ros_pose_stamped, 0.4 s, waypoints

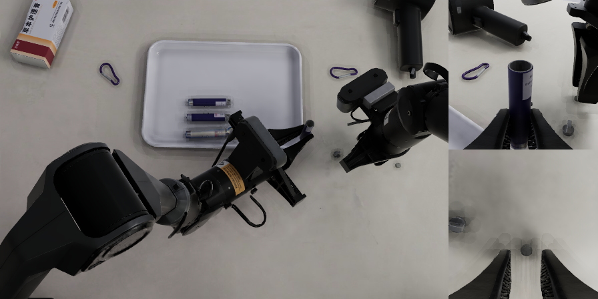R 287 -235 24, 10 6 -99, 55 -83 0, 20. L 292 -116 58, 56 -79 -23, -82 -58 0, 12. Camera -6 11 856, 33 -1 -94, 1 -100 1
right_pose: {position: {x: 0.2875, y: -0.2350, z: 0.0241}, orientation: {x: -0.956, y: -0.289, z: -0.055, w: 0.015}}
right_gripper: {position: 0.0205}
left_pose: {position: {x: 0.2922, y: -0.1165, z: 0.0575}, orientation: {x: 0.695, y: -0.360, z: 0.553, w: 0.285}}
left_gripper: {position: 0.0116}

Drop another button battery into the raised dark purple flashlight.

right_pose: {position: {x: 0.2914, y: -0.2330, z: 0.0101}, orientation: {x: -0.955, y: -0.289, z: -0.061, w: 0.023}}
right_gripper: {position: 0.0213}
left_pose: {position: {x: 0.2922, y: -0.1163, z: 0.0583}, orientation: {x: 0.692, y: -0.361, z: 0.555, w: 0.287}}
left_gripper: {position: 0.0071}
